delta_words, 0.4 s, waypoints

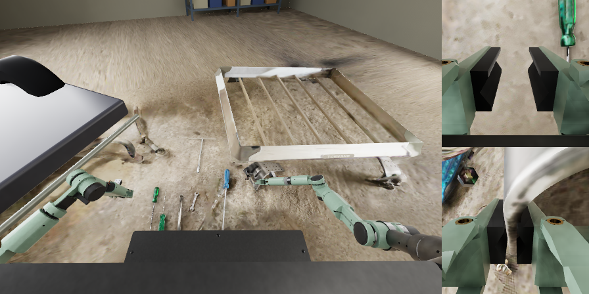R 231 916 551, -63 68 37, 77 53 35, 6. L -451 811 409, 0 95 30, 100 0 0, 22. Base. Camera 957, 1 74 67, 100 -1 0

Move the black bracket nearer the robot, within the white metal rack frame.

R right 15 up 33 near 31 tipright 1 close 6 L right 0 tipaway 0 open 2 B500500500
